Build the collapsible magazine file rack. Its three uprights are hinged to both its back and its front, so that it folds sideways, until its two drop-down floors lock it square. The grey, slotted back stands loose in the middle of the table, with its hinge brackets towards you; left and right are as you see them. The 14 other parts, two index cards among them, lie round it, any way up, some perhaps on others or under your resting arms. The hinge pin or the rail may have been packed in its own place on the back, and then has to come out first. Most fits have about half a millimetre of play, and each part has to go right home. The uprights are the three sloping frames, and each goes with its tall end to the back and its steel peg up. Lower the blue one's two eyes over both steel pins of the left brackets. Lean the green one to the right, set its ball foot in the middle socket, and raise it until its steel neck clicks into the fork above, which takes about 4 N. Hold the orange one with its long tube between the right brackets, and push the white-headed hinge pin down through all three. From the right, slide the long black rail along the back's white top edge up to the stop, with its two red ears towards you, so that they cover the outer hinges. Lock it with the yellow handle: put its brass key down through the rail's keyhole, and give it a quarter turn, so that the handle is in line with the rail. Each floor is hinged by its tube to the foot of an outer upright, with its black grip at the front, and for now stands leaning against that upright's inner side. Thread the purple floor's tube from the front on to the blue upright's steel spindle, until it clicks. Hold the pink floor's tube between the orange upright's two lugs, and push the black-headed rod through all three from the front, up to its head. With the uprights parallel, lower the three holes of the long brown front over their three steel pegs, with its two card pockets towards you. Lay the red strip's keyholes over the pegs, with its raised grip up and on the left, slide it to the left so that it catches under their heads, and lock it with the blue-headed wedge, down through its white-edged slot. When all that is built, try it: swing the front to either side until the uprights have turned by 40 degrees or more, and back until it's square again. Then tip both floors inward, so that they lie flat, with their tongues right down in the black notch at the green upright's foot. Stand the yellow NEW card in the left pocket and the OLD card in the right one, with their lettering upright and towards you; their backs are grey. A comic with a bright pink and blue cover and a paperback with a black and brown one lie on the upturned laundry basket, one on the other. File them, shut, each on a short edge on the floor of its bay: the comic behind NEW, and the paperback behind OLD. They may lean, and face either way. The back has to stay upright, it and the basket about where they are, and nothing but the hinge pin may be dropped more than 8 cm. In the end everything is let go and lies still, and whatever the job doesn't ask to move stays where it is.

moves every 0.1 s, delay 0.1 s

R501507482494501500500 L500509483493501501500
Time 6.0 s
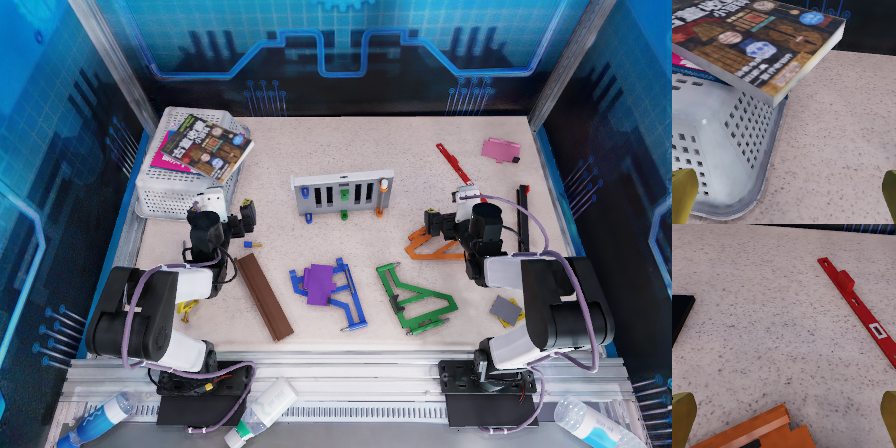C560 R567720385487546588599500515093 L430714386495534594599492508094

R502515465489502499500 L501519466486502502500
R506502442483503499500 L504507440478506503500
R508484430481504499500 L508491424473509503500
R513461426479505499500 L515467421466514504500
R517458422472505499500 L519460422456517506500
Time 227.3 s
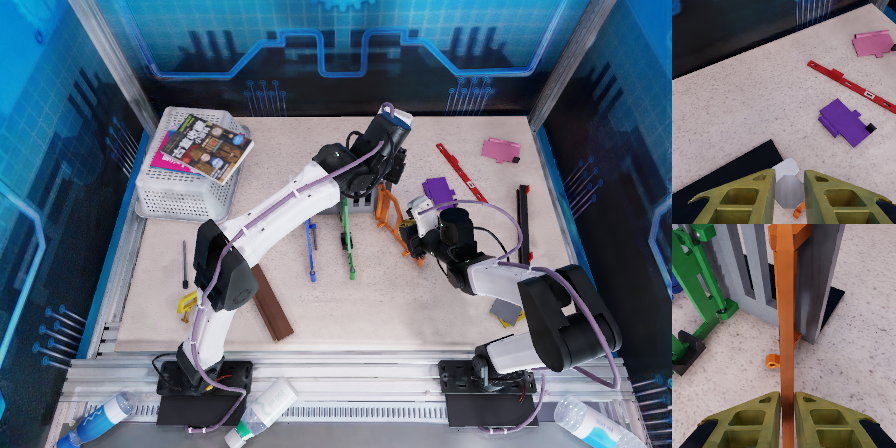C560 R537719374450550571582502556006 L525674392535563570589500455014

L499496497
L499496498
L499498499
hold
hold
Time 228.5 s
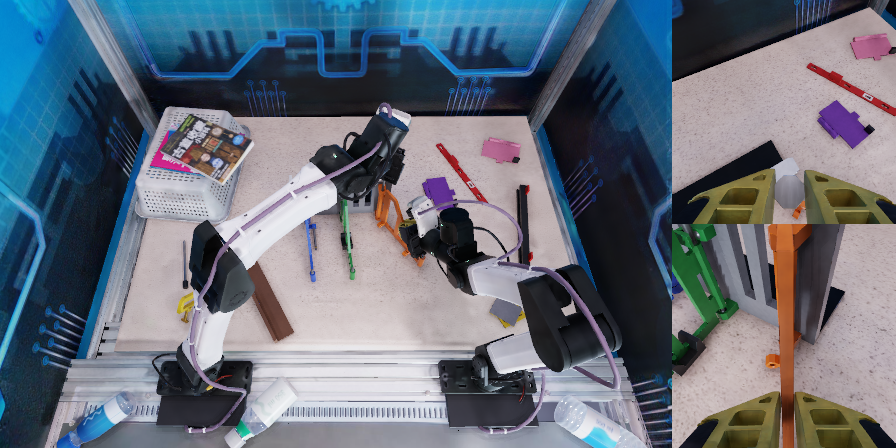C560 R537719374450550571582502556006 L525674391536561570589500455014

L501513500
L501513500
L501512500
L500511499
L500511500
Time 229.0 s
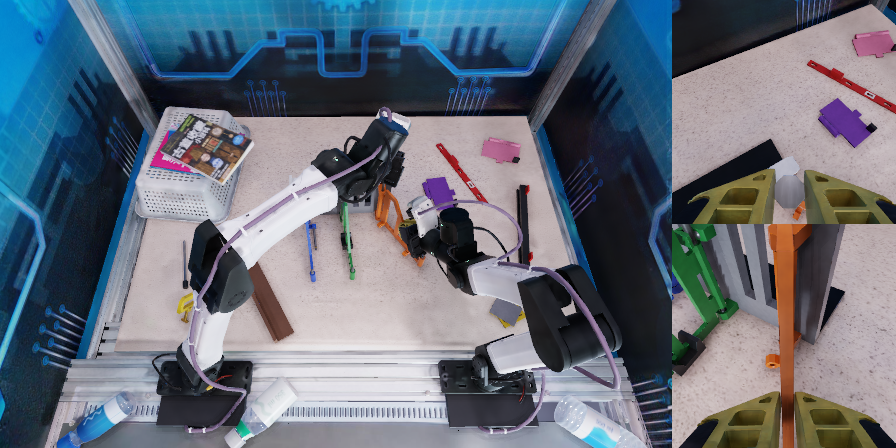C560 R537719374450550571582502557006 L525677392536562570589500455014

L500510499
L501511499
L501511499
L500511499
L500512500
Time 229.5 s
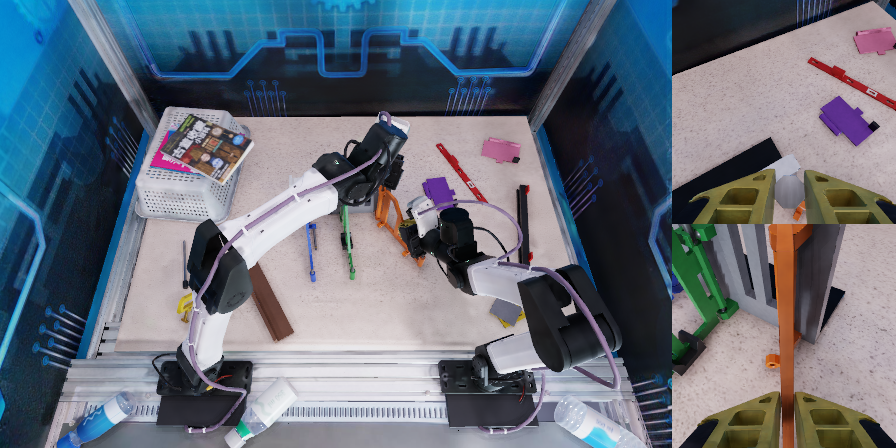C560 R537719374450550571582502557006 L525680392535562570589500455014

L500512500
L500512499
L501512499
L501512499
L500511499
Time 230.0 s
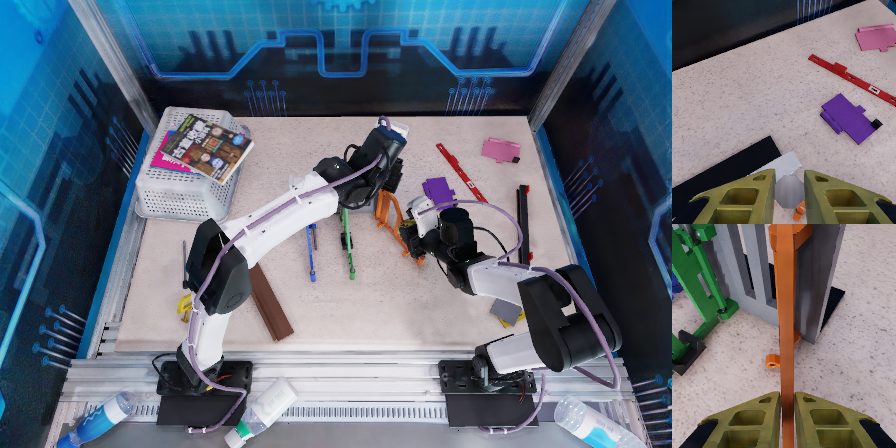C560 R537719374450550571582502557006 L525682392535562570589500455014

L500512499
L500513499
L501513499
L501516500
L501519500
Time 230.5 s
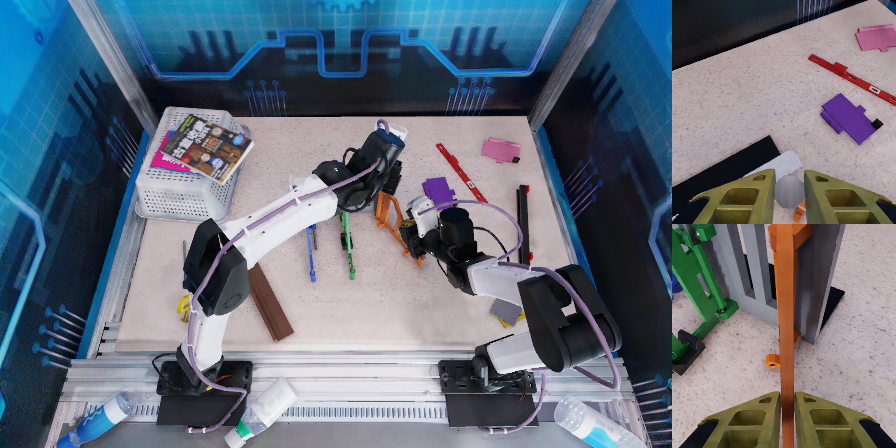C560 R537719374450550571582501557006 L525683391536561571589499455014

L501520500
L502523500
L502526500498501502490
L503527500498501503490
L500500500500500500490
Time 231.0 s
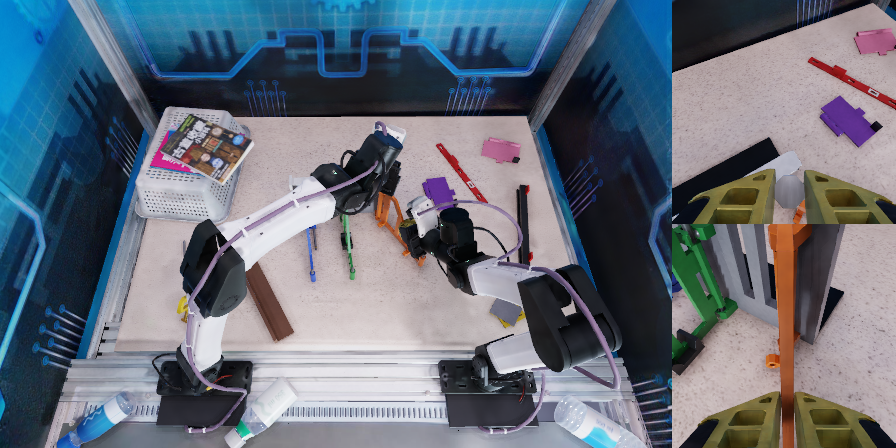C560 R538719374451550571582501557005 L524683391537559572589499455014

L500500500500500500490
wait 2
L501501500500500500509
L501502501
L501502501
L501502502
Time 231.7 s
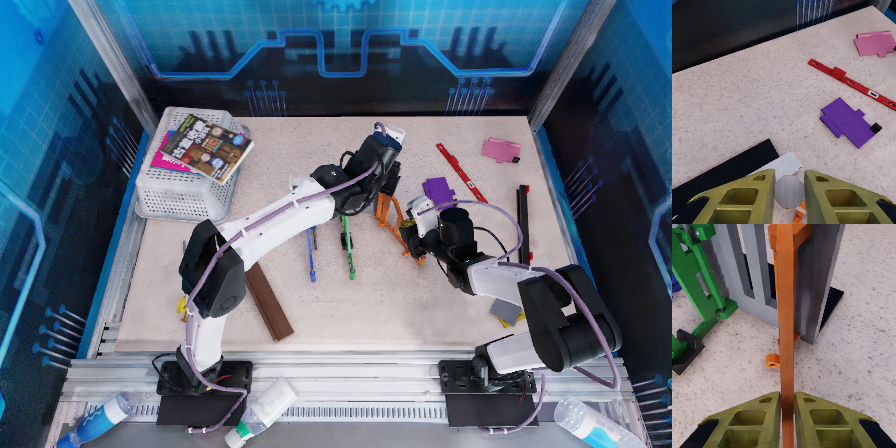C560 R537719374450550571582501557005 L524683391537558572589498455014

L502502502
L502502502
L503503502
L503503503
L503506503
L502509503
L503510503
L503513503499500501500
L502516502
L502517501
L502520501
L501523501497501503500
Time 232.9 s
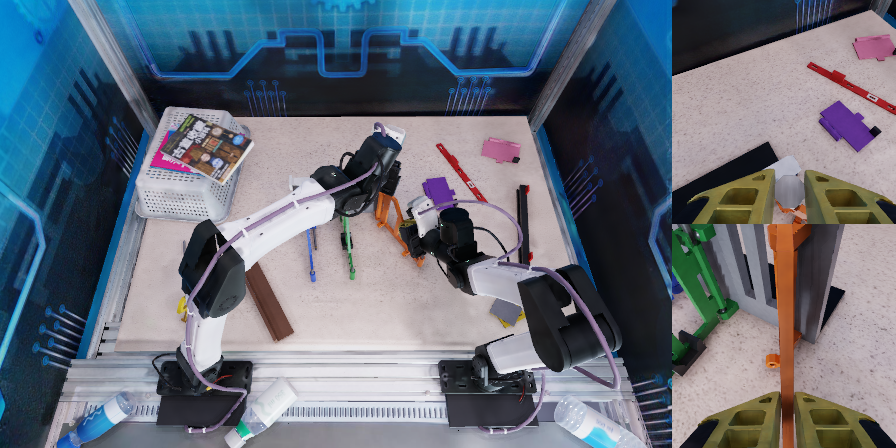C560 R537719374450550571583502556005 L525683392538557573589498455014

L501524501497501503500
L501527500497501504500
L502529499497501504500
L500500500500500500500
L500500500
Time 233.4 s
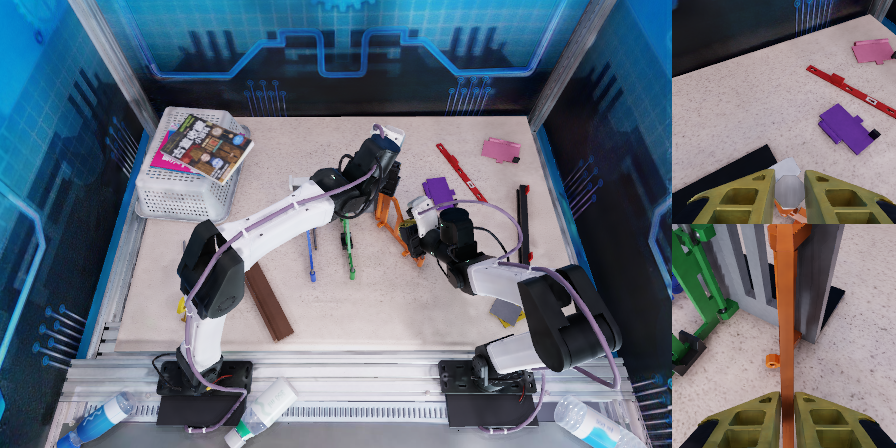C560 R537719374450550571583502556005 L525683392538556574589497455014

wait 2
L501501501
L501502502
L502502502
L502503503
L503504503500500500500
L504504504
L504506503
L504508503
L504510503
L504512504
L503515504
L503516504
L504517504
L504517503
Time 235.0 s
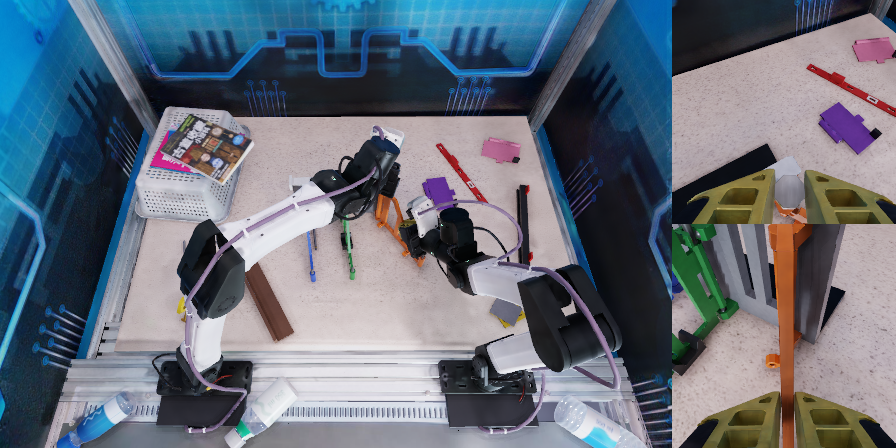C560 R537719374450550571582502557006 L525685392539555574589497455014

L504517503
L504518503
L504518503
L504518503
L504519503
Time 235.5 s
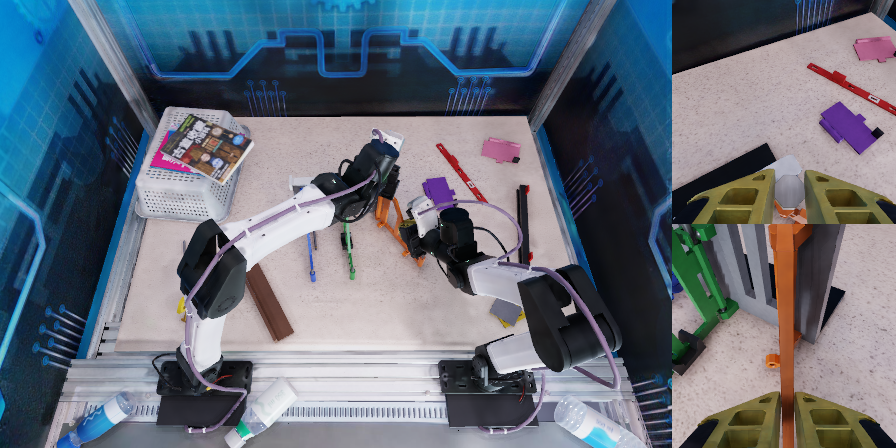C560 R537719374450550571582502557006 L525687392539555574590497456014

L504520503
L504521503
L504521503
L504522502
L504522502
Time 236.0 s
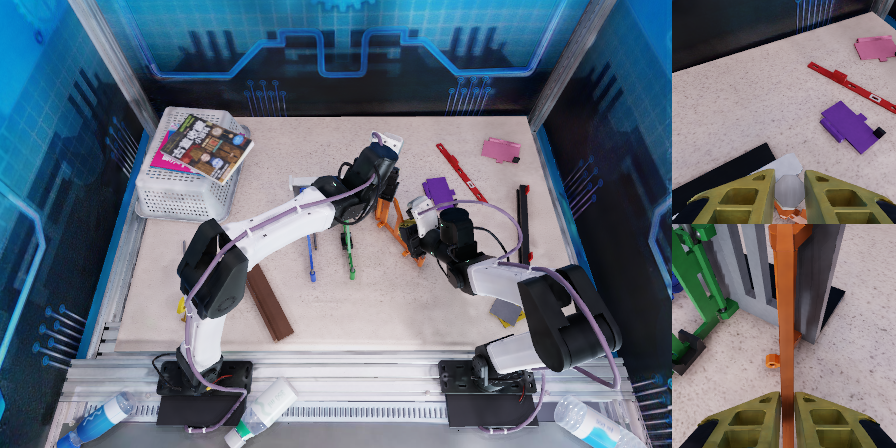C560 R537719374450550571582502557006 L525688392539554574590497456014

L504523502
L503523503
L503524503
L504525502
L504526502
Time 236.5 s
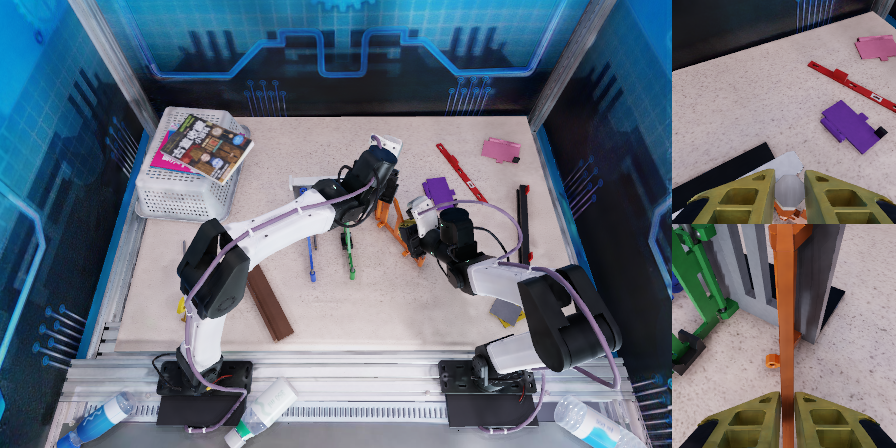C560 R537719374450550571582502557006 L525690392539554575590497456014

L504526502
L504527502
L504528502
L504529502
L504530502498501502500
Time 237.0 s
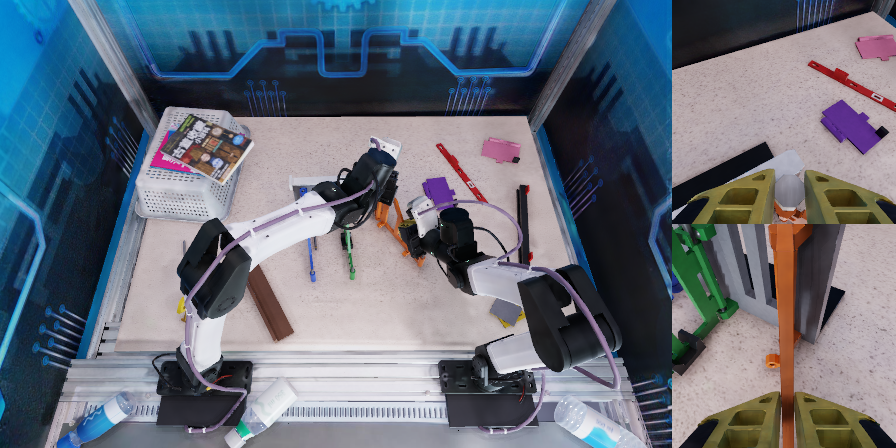C560 R537719374450550571582502557006 L525692392539553575590496456014

L504531502498501502500
L504531501497501503500
L504531501497501503500
L503532501497501503500
L503532501497501503500
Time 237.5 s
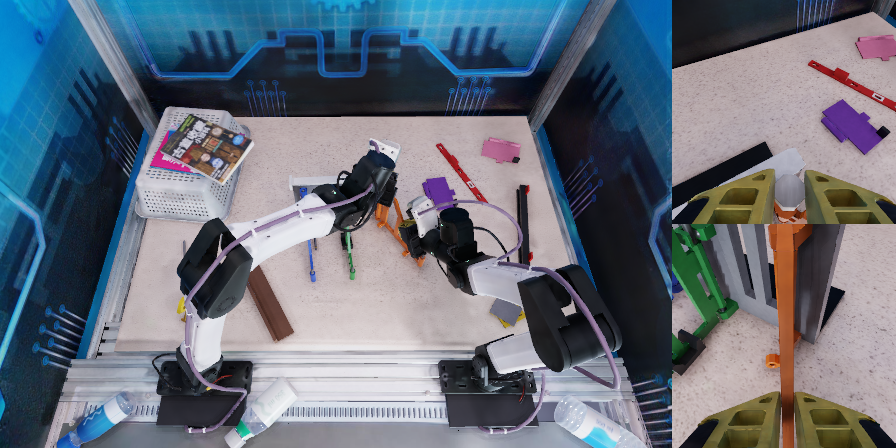C560 R537719374450550571582502557006 L525693392540552575590496456014

L503531501497501503500
L503530501496501504500
L503530501496501504500
L503529501496501504500
L504529501496501504500
L504529501496501504500
L504529501496501504500
L503529501496501504500
L503529501496501504500
L503528501497501504500
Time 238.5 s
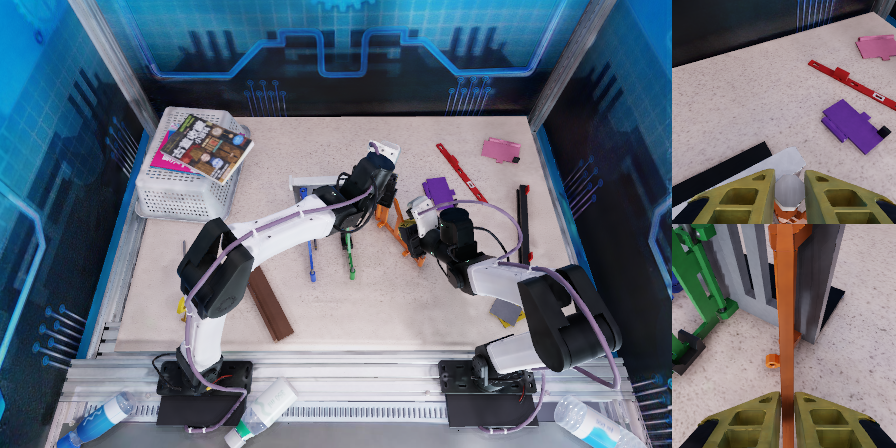C560 R537719374450550571582502557006 L525695392539553575590496456014

L503523501497501503500
L503519501498501502500
L503519501498501502500
L503519501498501502500
L503519501498501502500
L503519501498501502500
L503519501498501502500
L503519501498501502500
L502518501
L502513501
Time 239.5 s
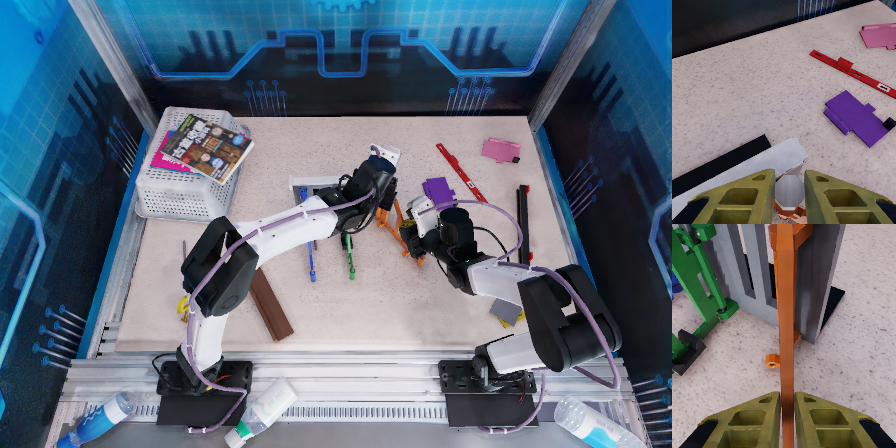C560 R537719374450550571582502557006 L525700392538556574590498456014

L502503501
L502497501
L503497500
L503497500
L502498500
L501500501
L501501501500500500500
L501502501
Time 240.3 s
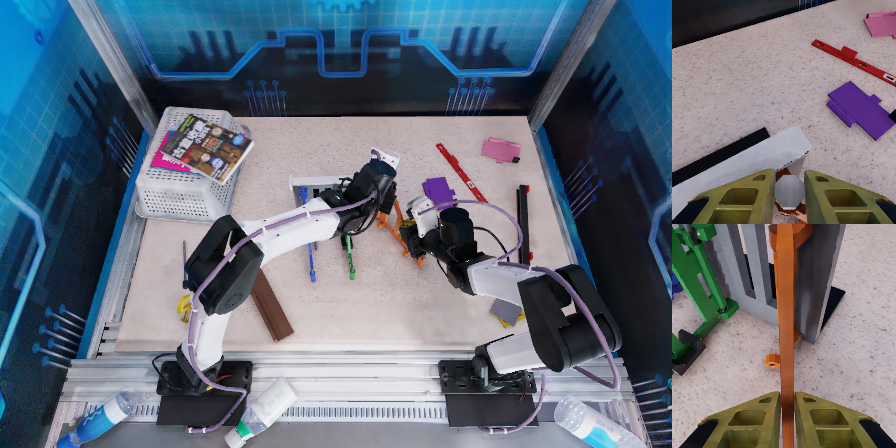C560 R537719374450550571582502557006 L525702392538556574590498456014

L501503501
L501503501
L501502501
L501502501
L501503501
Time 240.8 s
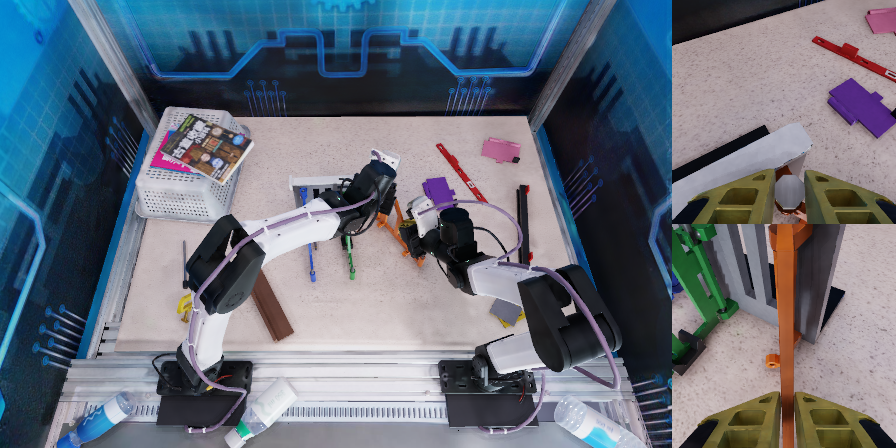C560 R537719374450550571582502557006 L525703392538557573590498456014

L501505500
L501506500
L501506500
L501505501
L501504501
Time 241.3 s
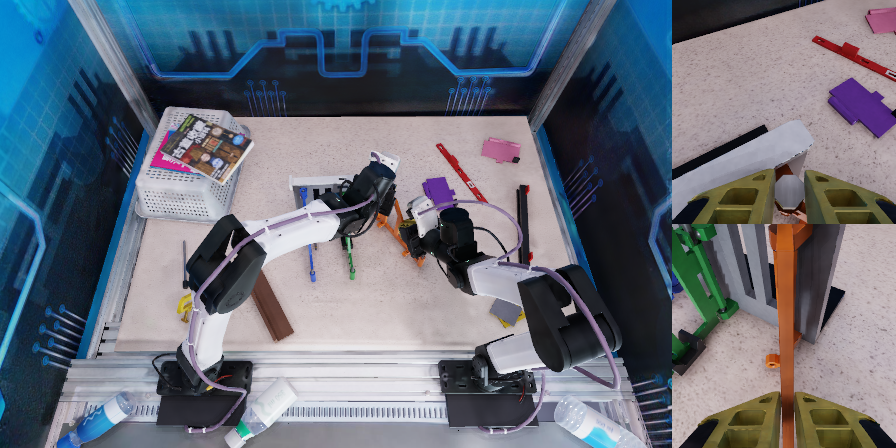C560 R537719374450550571582502557006 L525704392538556573590498456014

L501502501
hold
hold
L501501500500500500514
L501501500500500500514
L500501501500500500508
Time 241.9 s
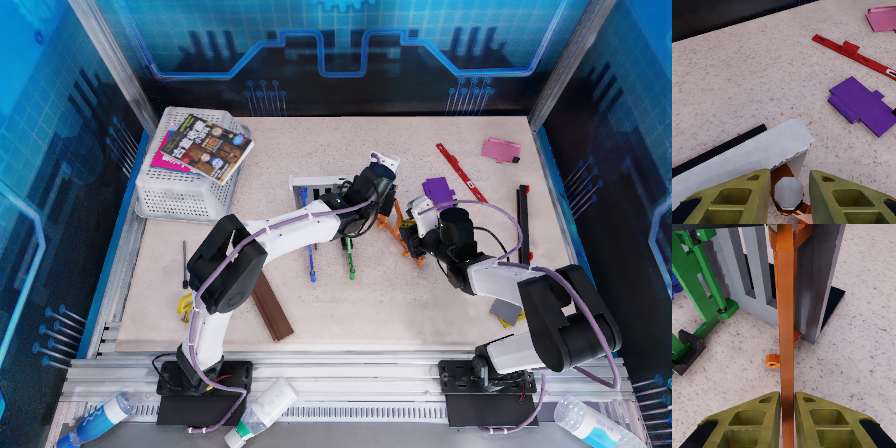C560 R537719374450550571582502557006 L525704392538557573589497455027

hold
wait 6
R499500500500500500524 L498492496499500501500
R500500500500500500524 L494483493
R500501499500500500518 L492475490498499501500
R500504498 L490467487
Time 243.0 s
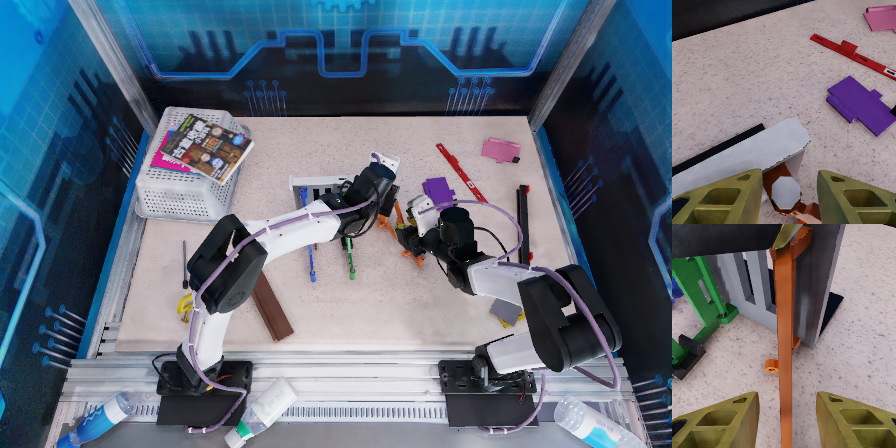C560 R537717374450548572582501557028 L525704392538557573589497455027

R506506486495499499500 L491456484498496493500
R511507475492498498500 L494446482499494484500
R519504467489501499500 L496440473498489467500
R523508462486502500500 L495439465496484454500
R534514464478512504500 L493448459495482447500
